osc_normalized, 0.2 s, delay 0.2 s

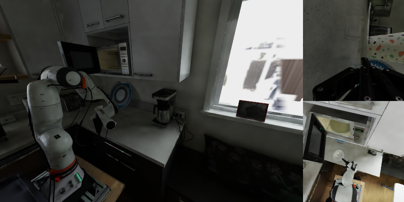R 459 224 86, 43 86 -28, 12 25 96, 1. Camera -152 -676 648, 82 44 -36, 46 -89 -2

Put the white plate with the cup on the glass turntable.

[-0.009, -0.036, 0.100, 0.000, 0.000, 0.000, 1.00]
